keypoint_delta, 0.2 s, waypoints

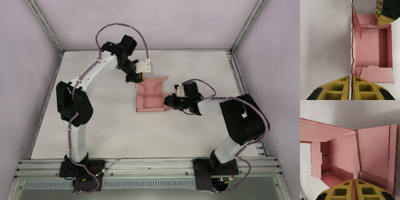R 79 805 438, -73 60 33, 65 76 5, 0. L -42 682 500, 48 88 7, 3 7 -100, 1. Camera 852, 0 87 49, 100 0 0

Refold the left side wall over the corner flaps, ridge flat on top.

R501504496501505496502505494 L502504508502498504502499495
